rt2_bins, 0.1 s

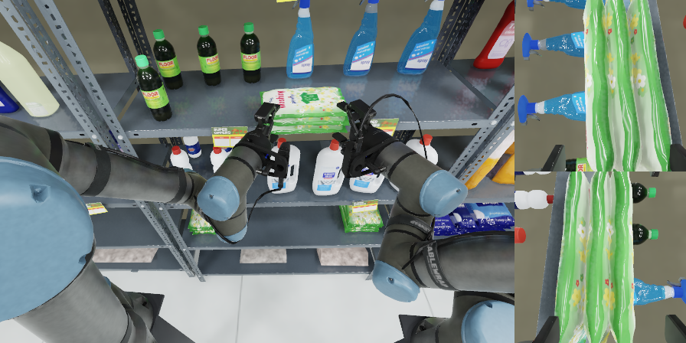R 445 -142 824, 86 50 -8, 7 4 100, 88. L 437 17 822, 94 -34 -10, -9 4 -100, 88. Camera -112 -3 1227, 67 10 -74, 9 -99 -5

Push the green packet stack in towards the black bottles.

0 133 128 128 128 128 128 0 133 128 128 128 128 128 0
